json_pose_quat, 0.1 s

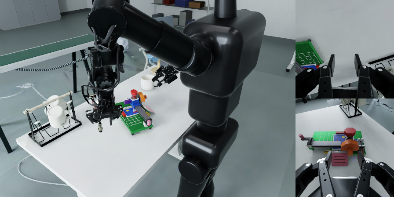R 337 -95 156, 39 77 -50, 89 -45 -1, 60. L 311 311 148, 29 -19 -94, 58 81 1, 40. Camera -257 801 704, 50 -69 -52, -81 -59 0
{"right": {"position": [0.337, -0.095, 0.156], "rotation": [0.265, -0.739, -0.452, -0.423], "gripper": 0.060}, "left": {"position": [0.311, 0.311, 0.148], "rotation": [0.169, 0.303, 0.937, -0.048], "gripper": 0.040}}

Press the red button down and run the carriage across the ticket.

{"done": true}
